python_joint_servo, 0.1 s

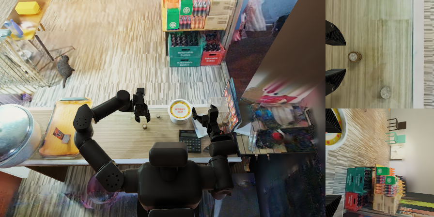R joints 2 -8 -13 -159 -20 78 2, 474 -236 207, 95 13 -28, 13 -99 0, 105. L joints -103 43 -104 -95 178 38 79, 436 145 116, 0 0 -100, 0 -100 0, 43. Camera -173 21 1274, 51 -1 -86, -4 -100 -2
right.servo_j([0.037, -0.136, -0.223, -2.773, -0.348, 1.366, 0.033])
right.gripper.move(0.105)
left.servo_j([-1.796, 0.749, -1.814, -1.660, 3.103, 0.665, 1.382])
left.gripper.move(0.043)

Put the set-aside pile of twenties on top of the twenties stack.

finish()
